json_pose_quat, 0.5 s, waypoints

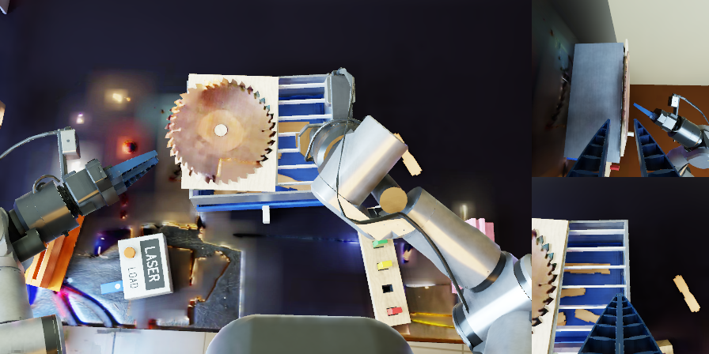R 468 -101 136, 47 4 -88, 8 -100 0, 0. L 425 206 109, 56 -82 -11, 6 -10 99, 29. Camera 134 2 1142, 25 1 -97, 2 -100 0
{"right": {"position": [0.468, -0.101, 0.136], "rotation": [0.010, -0.969, -0.039, -0.244], "gripper": 0.000}, "left": {"position": [0.425, 0.206, 0.109], "rotation": [0.635, 0.714, 0.219, 0.197], "gripper": 0.029}}

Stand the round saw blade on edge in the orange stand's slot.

{"left": {"position": [0.453, 0.163, 0.110], "rotation": [0.637, 0.712, 0.220, 0.196], "gripper": 0.028}}
